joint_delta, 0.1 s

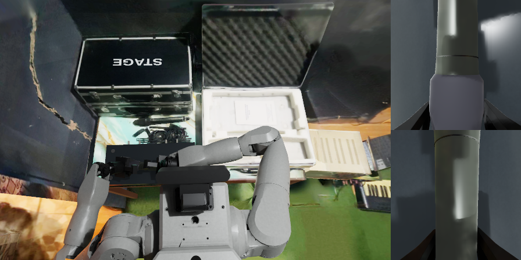R joints -60 -20 107 110 -70 -50 -24, 311 183 70, 12 42 -90, 99 -11 9, 40. L joints -37 42 13 -120 -25 -5 65, 325 327 79, 23 -46 -86, -94 11 -31, 53. Camera 51 -14 1364, 34 0 -94, -5 -100 -1

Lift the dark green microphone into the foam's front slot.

R500500500500501500500460 L500500502498500501501459
